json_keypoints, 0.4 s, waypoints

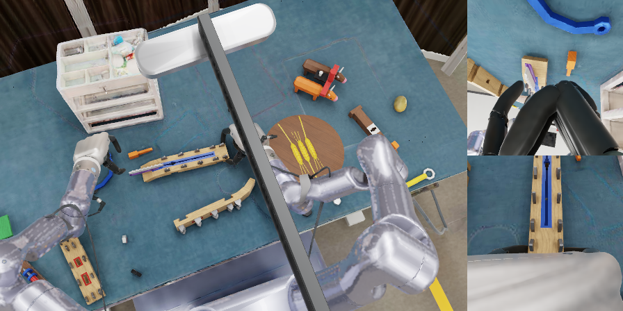R 433 -88 13, 5 70 -71, 100 -6 0, 44, tips -15 94 119, -32 125 144, -31 74 86, -43 74 67, -58 71 57. L 483 178 71, -18 -65 -74, 98 -8 -17, 52, tips 23 89 126, 45 129 145, 34 77 77, 47 83 63, 62 81 51. Camera -24 59 1262, 33 -12 -94, -35 -94 0
{"right": {"points": [427.0, -172.5, 98.9, 400.8, -86.5, 13.3, 464.7, -90.5, 13.6], "thumb": [-15.3, 93.7, 119.3], "index": [-32.1, 125.4, 143.6], "middle": [-31.2, 74.1, 86.1], "ring": [-42.6, 74.2, 67.1], "little": [-58.4, 71.2, 57.1]}, "left": {"points": [505.6, 255.8, 159.5, 519.0, 175.0, 64.6, 447.9, 181.0, 77.1], "thumb": [23.5, 89.3, 126.2], "index": [44.7, 128.8, 144.6], "middle": [33.7, 76.9, 77.0], "ring": [46.7, 83.5, 62.6], "little": [61.6, 80.7, 51.3]}}

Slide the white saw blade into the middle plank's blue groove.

{"right": {"points": [427.0, -172.4, 98.9, 422.7, -87.8, 13.4, 442.7, -89.0, 13.4], "index": [-32.1, 125.6, 143.6], "middle": [-31.2, 74.1, 86.0]}, "left": {"points": [508.4, 252.2, 134.8, 521.7, 171.8, 38.2, 444.6, 179.0, 54.0], "thumb": [23.4, 89.4, 126.0], "index": [44.7, 128.6, 144.6]}}
